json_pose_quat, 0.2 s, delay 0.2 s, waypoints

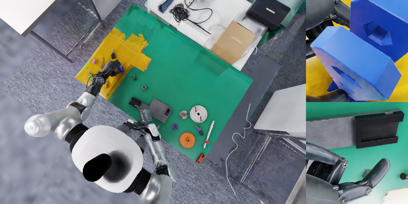R 262 64 96, -16 69 -71, 89 40 19, 104, tips 105 101 75, 61 171 146, 33 96 74, 11 104 76, -12 113 68. L 465 374 53, 52 -49 -70, -74 -67 -8, 25, tips 46 -127 87, 4 -132 147, -10 -96 73, -31 -98 75, -50 -97 68. Camera 291 -68 1117, 11 7 -99, 59 -80 1
{"right": {"position": [0.262, 0.064, 0.096], "rotation": [0.265, -0.470, -0.795, -0.277], "gripper": 0.104, "thumb": [0.105, 0.101, 0.075], "index": [0.061, 0.171, 0.146], "middle": [0.033, 0.096, 0.074], "ring": [0.011, 0.104, 0.076], "little": [-0.012, 0.113, 0.068]}, "left": {"position": [0.465, 0.374, 0.053], "rotation": [0.121, 0.836, -0.391, 0.366], "gripper": 0.025, "thumb": [0.046, -0.127, 0.087], "index": [0.004, -0.132, 0.147], "middle": [-0.010, -0.096, 0.073], "ring": [-0.031, -0.098, 0.075], "little": [-0.050, -0.097, 0.068]}}

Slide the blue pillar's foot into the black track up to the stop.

{"right": {"position": [0.263, 0.063, 0.095], "rotation": [0.265, -0.469, -0.796, -0.276]}, "left": {"position": [0.463, 0.374, 0.061], "rotation": [0.124, 0.835, -0.392, 0.365], "gripper": 0.015}}
